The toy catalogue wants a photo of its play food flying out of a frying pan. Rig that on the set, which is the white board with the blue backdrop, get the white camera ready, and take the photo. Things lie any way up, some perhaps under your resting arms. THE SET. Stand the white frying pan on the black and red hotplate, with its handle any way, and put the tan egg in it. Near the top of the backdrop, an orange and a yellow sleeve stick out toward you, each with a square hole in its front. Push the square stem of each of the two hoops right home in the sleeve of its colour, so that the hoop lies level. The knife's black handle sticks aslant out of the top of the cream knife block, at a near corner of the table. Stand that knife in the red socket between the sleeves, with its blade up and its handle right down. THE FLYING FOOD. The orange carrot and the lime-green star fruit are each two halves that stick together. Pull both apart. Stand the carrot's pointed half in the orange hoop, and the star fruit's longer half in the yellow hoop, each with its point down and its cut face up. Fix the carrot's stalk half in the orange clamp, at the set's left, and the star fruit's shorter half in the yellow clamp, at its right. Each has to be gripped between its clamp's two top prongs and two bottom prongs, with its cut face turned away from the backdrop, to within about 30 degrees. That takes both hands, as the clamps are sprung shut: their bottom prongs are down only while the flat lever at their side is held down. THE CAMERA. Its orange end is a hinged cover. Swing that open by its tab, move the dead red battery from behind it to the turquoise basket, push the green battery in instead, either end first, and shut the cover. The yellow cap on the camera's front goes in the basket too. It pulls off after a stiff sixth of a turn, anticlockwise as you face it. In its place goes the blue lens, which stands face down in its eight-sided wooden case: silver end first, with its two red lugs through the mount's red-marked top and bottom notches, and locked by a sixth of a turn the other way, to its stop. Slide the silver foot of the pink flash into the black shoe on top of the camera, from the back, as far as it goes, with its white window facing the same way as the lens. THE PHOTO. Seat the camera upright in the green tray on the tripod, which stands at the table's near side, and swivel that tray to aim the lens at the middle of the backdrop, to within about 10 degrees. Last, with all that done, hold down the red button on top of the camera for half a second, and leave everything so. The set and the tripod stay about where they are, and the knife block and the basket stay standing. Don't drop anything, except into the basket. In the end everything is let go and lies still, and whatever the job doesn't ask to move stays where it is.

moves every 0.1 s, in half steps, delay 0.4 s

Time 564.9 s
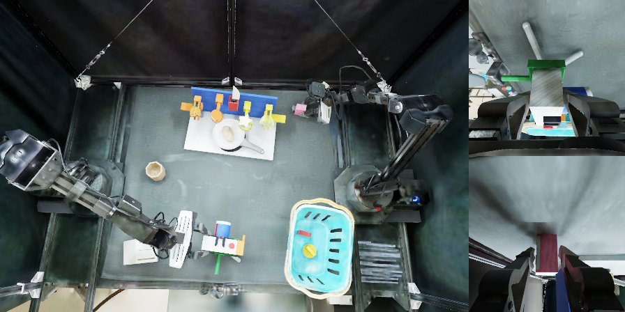C573 R568756370430571509487500401024 L486731249557582491484500401040

R500496498 L498524517501494506490
R500484498 L499524519501494506490
R500456500 L499526519502494508490
R500428502 L501524518501494506490
R499438490486514493490 L499526519502492508490
R500460475470530489490 L499526519502492508490
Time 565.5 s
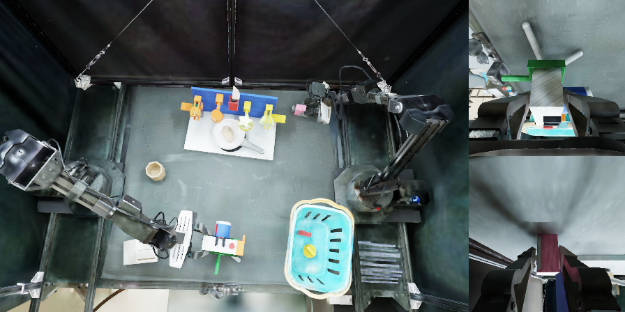C573 R568756370430571508487499401024 L486731249557582491483500401040

R497484464459540484490 L499526519502494508490
R495496456452544483490 L499526519502494508490
R498502451450546482490 L499524519501492506490
R498502451448546480490 L499524519501492506490
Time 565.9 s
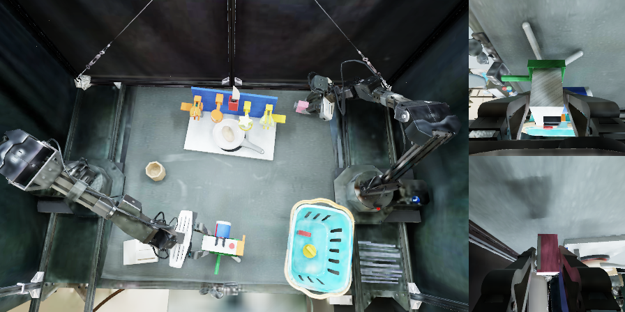C573 R568747369432573508477489403024 L486731249557582491483500401040

R499504449446548481490 L499526519502494508490
R499504447446550481490 L499526519502494508490
R496500445443552479490 L499526519501494506490
R496500445441554478490 L498526517502494508490
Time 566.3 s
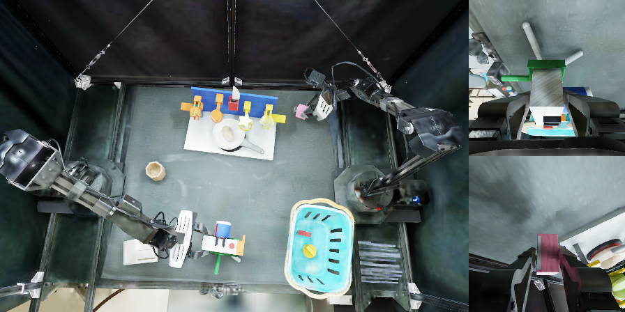C573 R567746361442581502446464424024 L486731249557582491484500401040

R496500443439554478490 L499526519502494508490
R495498448439556478490 L499524519501494506490
R495500448437558479490 L499524519501492506490
R494502446435558479490 L499526519502492508490
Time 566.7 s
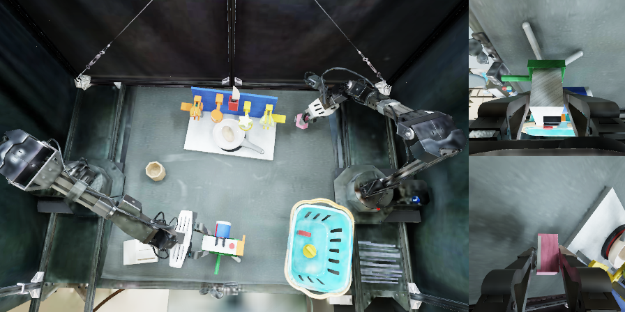C573 R567747351451586488420450466024 L486731249557582491483500401040

R495502448439554480490 L499526519502494508490
R495504450442550482490 L499526519504494507490
R498506451449544484490 L499526519502494508490
R498506453451540486490 L499524519501494506490
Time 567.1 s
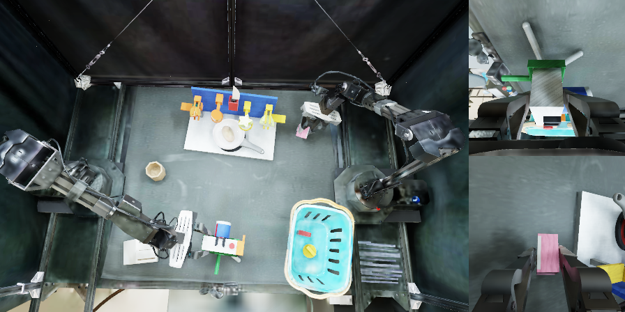C573 R566746342455585472411458519024 L486731249557582491483500401040

R498506459458534488490 L499526519502492508490
R501506465462532489490 L499526519502494508490
R503506470469526491490 L499526519502494508490
R504508476475522492490 L499526519502492508490
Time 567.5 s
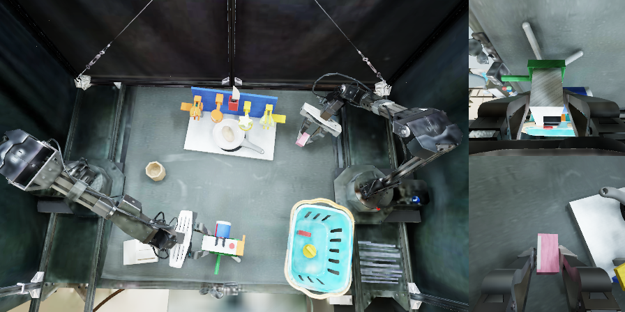C573 R565746335453578460419479554024 L486731249557582491483500401040

R504508483482516494490 L498526517501492506490
R505508486486510495490 L498524517501494506490
R506506490491506498490 L498524517502494508490
R506508492493504498490 L498524517502494508490
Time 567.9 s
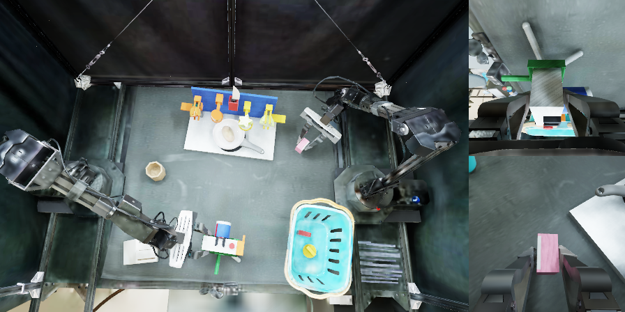C573 R564746330450573454428494569024 L486731249557582491483500401040

R507506494496504499490 L499526519502494508490
R505506495 L499526519502492508490
R505508495 L499526519502494508490
R507508494 L499524519501494506490
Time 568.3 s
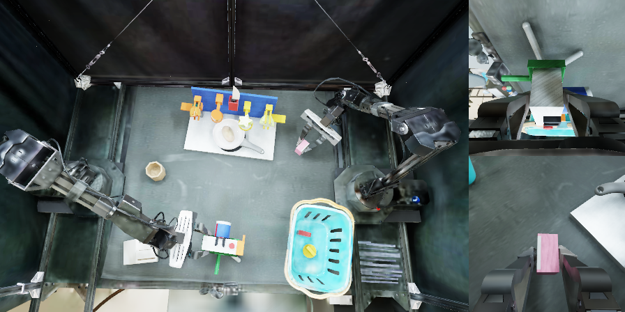C573 R564746329449572453431498572024 L486731249557582491483500401040

R507508494 L499526519502494508490
R505506495 L499526519502494508490
R505508497 L499526519502492508490
R505506495 L499524519501492506490
R505506495 L499526519502492508490
R505506495 L499526519502494508490
R505506495 L499526519501494506490
R505506497 L499524519501494506490
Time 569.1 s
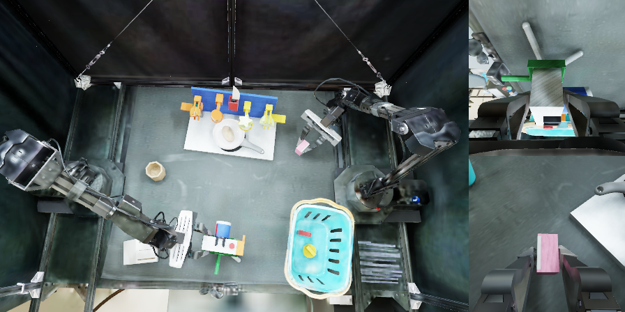C573 R564746329448572453431498573024 L486731249557582491483500401040

R505506497 L499526519502494508490
R504504499 L499526519502494508490
R502504500 L501524518501492506490
R504504499 L501524518501492506490
R502504500 L499526519502494508490
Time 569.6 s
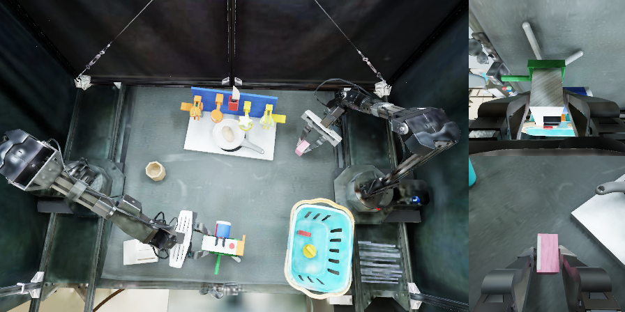C573 R564746328448572453432498573024 L486731249557582491483500401040

R501504498 L499526519502494508490
R501504498 L499526519502494508490
R502504500 L498526517502494508490
R501504498 L499526519502492508490
R503504497 L498526517502492508490
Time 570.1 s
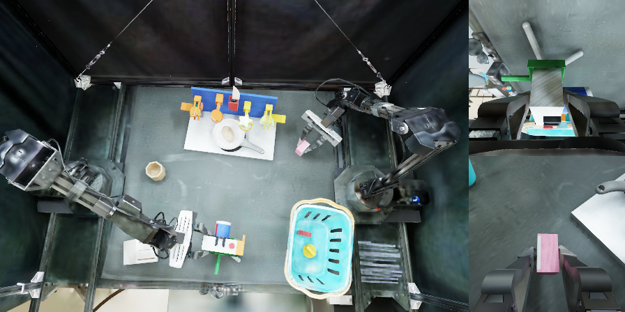C573 R564746329448572453432499573024 L486731249557582491483500401040

R503504497 L499526519502494508490
R502510500498500500490 L499526519502494508490
R504516499496500501490 L499526519502492508490
R503516497 L499524519501492506490
R503516497497500503490 L499526519502492508490
R504518499 L499526519502494508490
R504518499497500503490 L499526519502494508490
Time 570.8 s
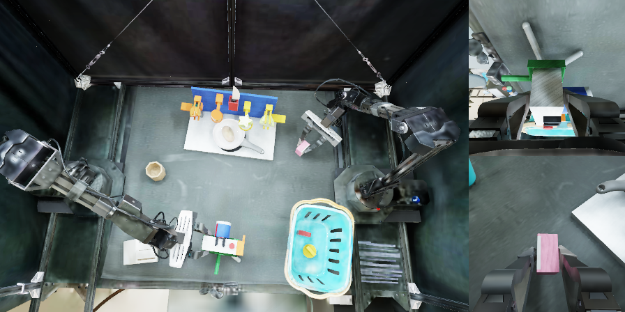C573 R564747328448571452432499573024 L486731249557582491483500401040

R504518499 L499526519502494508490
R503518497497500503490 L499526519502492508490
R501516498 L499524519501492506490
R501516498 L499526519501494506490
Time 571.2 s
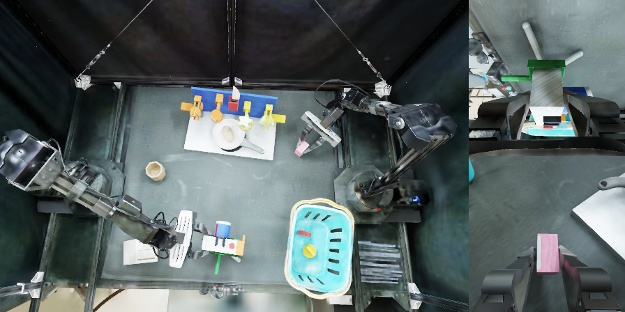C573 R564750329447570452431498573024 L486731249557582491483500401040

R503514495 L499526519502494508490
R503514495 L499526519502494508490
R503514495 L499526519502492508490
R503516497 L498526517501492506490
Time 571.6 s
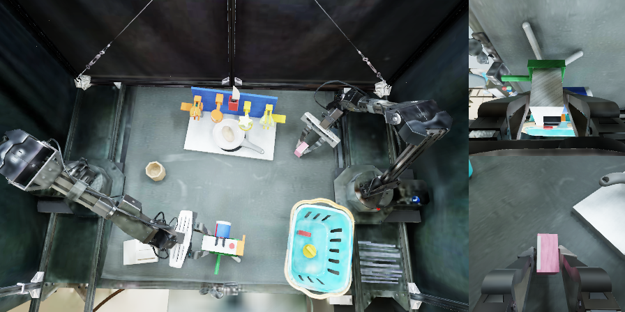C573 R564752329446569451431497573024 L486731249557582491483500401040

R503514495 L499524519501494506490
R500500500 L499526519502494508490
R500500500 L501524518502494508490
L499526519502494508490
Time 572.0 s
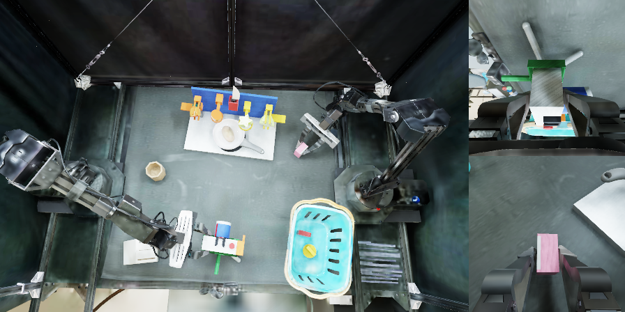C573 R564753329446568451431497573024 L486731249557582491484500401040

L499526519502492508490
R501502498500500500529 L499526519501492506490
R501502498500500500529 L499524519501494506490
R502500500500500500523 L499526519502494508490
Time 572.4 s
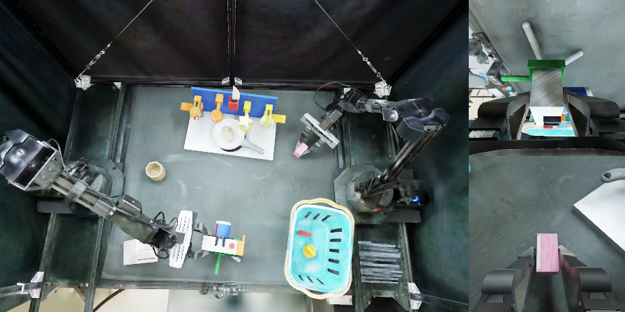C573 R564754329445568451432498573024 L486731249557582491483500401040

R501498498500500500505 L499526519502494508490
R501498498510500489500 L499526519502492508490
R502498500519500479500 L499526519502492508490
R502500500533498467500 L499524519501494506490
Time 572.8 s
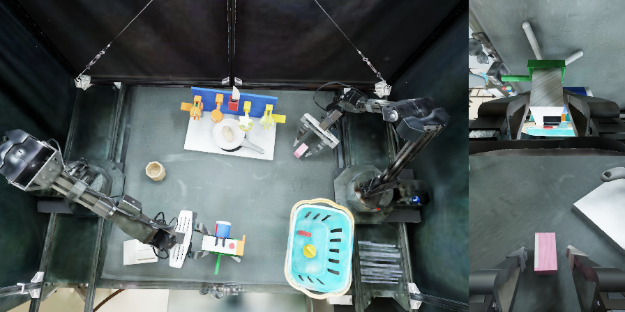C573 R564754329446568451432498573051 L486731249557582491483500401040

R501502498539496459500 L499526519502494508490
R502504500544496456500 L501524518501494506490
R502504501546496455500 L499526519502492508490
R503502503546496455500 L501524518501494506490
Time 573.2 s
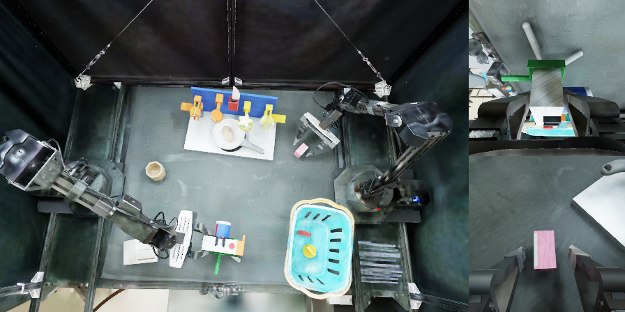C573 R565754330453578459433499574051 L486731249557582491483500401040

R503502505546494455500 L499526519502494508490
R505502505546492455500 L501526518502494508490
R505502505546492453500 L499526519502492508490
R502498510543490458500 L499524519501492506490
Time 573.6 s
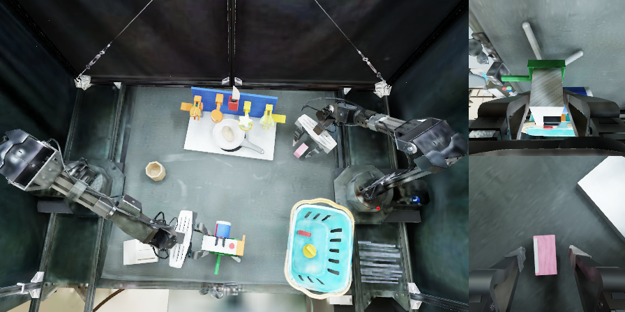C573 R565754330479596481434500575051 L486731249557582491483500401040

R497494513540490461500 L499524519501492506490
R499498513536492464500 L499526519502494508490
R499498511533494467500 L499526519502494508490
R496498509528494470500 L499526519502494508490
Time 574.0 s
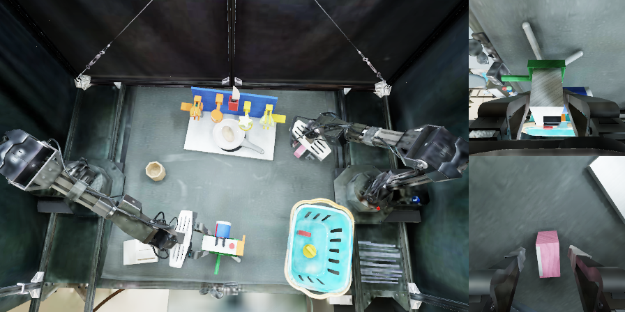C573 R566754329506600507434499575051 L486731249557582491483500401040

R496496509522494474500 L499526519502492508490
R496496509519494479500 L499526519502492508490
R496498509516496483500 L499526519502494508490
R495498505512496489500 L499526519502494508490
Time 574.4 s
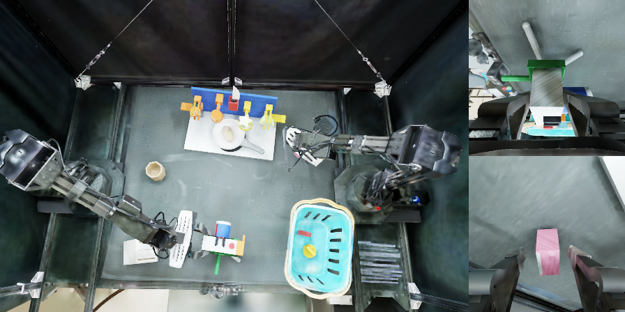C573 R567754330526593525433499574051 L486731249557582491483500401040

R495498505508496492500 L498524517501494506490
R493498504505496497500 L499524519501492506490
R493498504 L499526519502492508490
R495498503 L501524518501494506490
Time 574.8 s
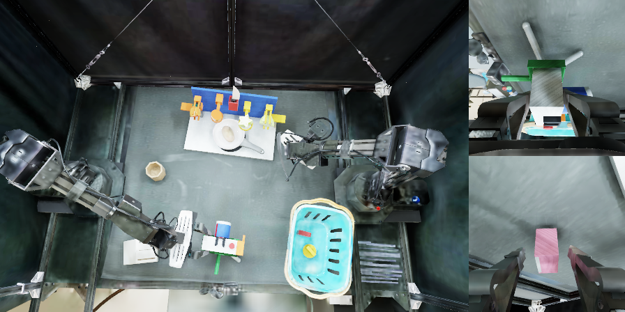C573 R567754330535587533432500574051 L486731249557582491483500401040

R495498503 L499526519502494508490
R495498503 L501524518501494506490
R495498503 L499526519502494508490
R495500503 L501524518501494506490
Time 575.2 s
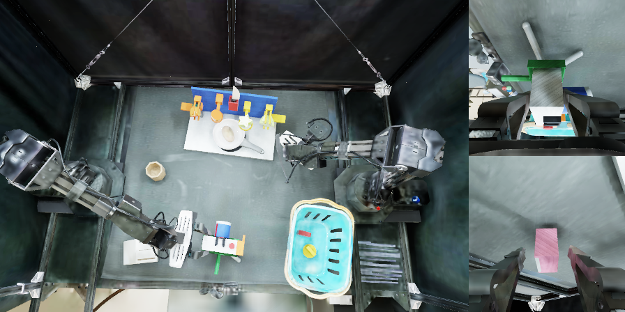C573 R567754331536587534432500573051 L486731249557582491483500401040

R495498503 L499526519502492508490
R496498501 L499526519502492508490
L499524519501494506490
L499526519502494508490
R499500502500500500460 L501526518502492508490
R496500501500500500460 L498526517502492508490
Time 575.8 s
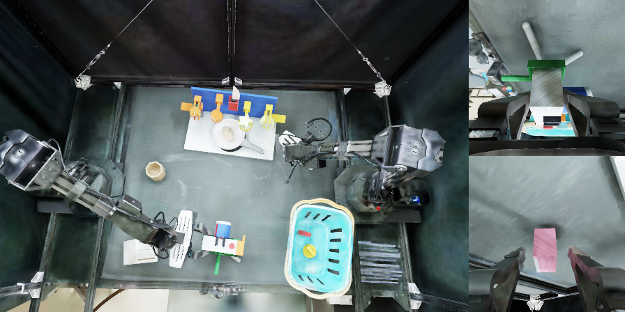C573 R566754331536586535431499573051 L486731249557582491483500401040

R499490502500500500462 L501524518501492506490
R498480500500500500477 L499526519502492508490
R500454500500500500477 L499524519501494506490
R498430500500500502477 L499526519502494508490
R462414487499476511490 L501526518502494508490
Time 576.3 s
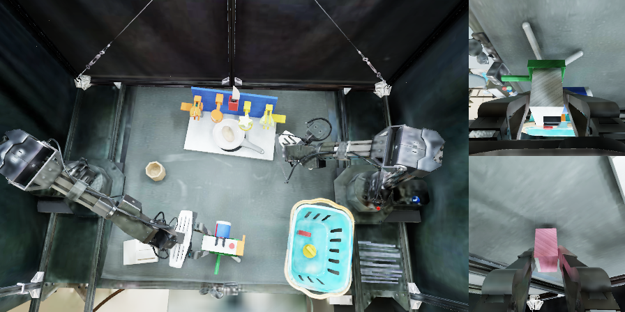C573 R566754331537586535431499573023 L486731249557582491483500401040

R427408473497452519490 L499526519502494508490
R393410453493428522490 L499524519501492506490
R381412439493418522490 L499524519501492506490
R376414428495414520490 L499526519502492508490
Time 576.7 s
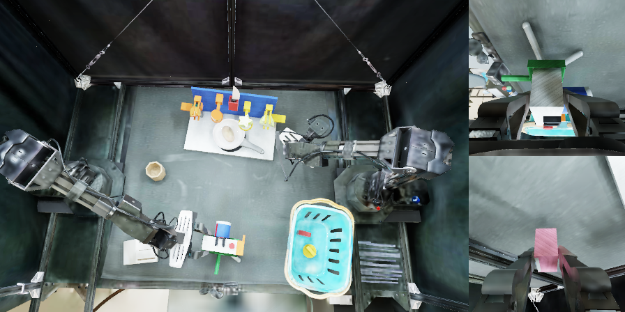C573 R565744331535586536429500570023 L486731249557582491483500401040

R378414420497416519490 L499526519502494508490
R382418410500416516490 L499524519501494506490
R385418405502416516490 L499526519502494508490
R388424394503416514490 L499526519502494508490
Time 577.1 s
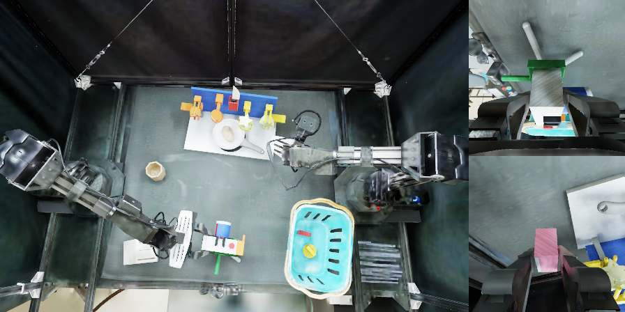C573 R546730321507591542405494529023 L486731249557582491484500401040

R393430389505418511490 L499524519501494506490
R397442380506420509490 L499526519502492508490
R400450375508422506490 L501524518501494506490
R404460368509422504490 L499524519501492506490
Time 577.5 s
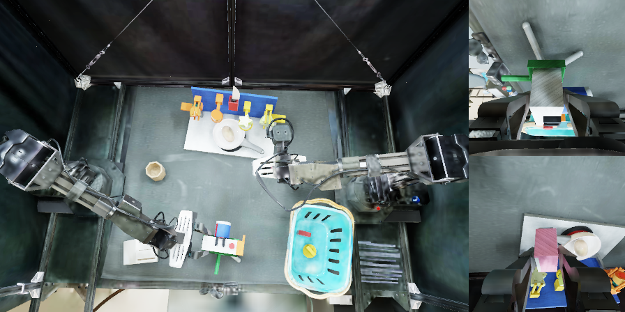C573 R527717304479590538404487477023 L486731249557582491483500401040

R409468362509424504490 L499526519502492508490
R420478366510432506490 L499526519502494508490
R431486373510438506490 L500524516501494506490
R442492385509446504490 L499524519501494506490
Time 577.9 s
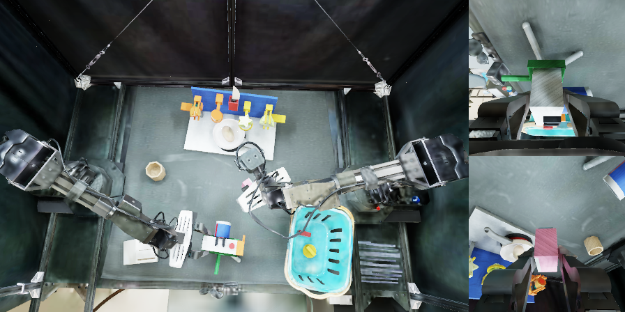C573 R510709282462588527427489433023 L486731249557582491483500401040

R449496395507454504490 L501526518502494508490
R459500411507462504490 L501524518501494506490
R464504423505468503490 L499526519502492508490
R472502437503474503490 L499526519502494508490
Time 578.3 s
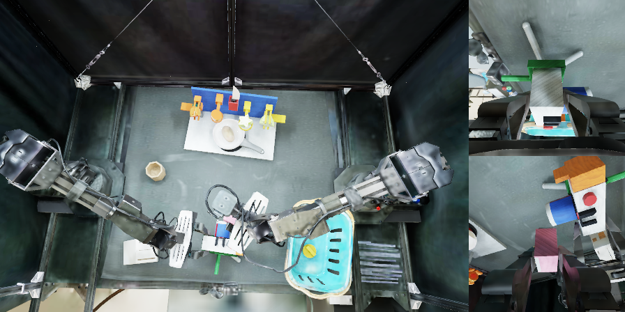C573 R498709260454587517459495409023 L486731249557582491483500401040

R475500449501480504490 L499524519501494506490
R480494464501486504490 L499526519502492508490
R485490473499490504490 L499526519502494508490
R490484484500494506490 L499524519501494506490
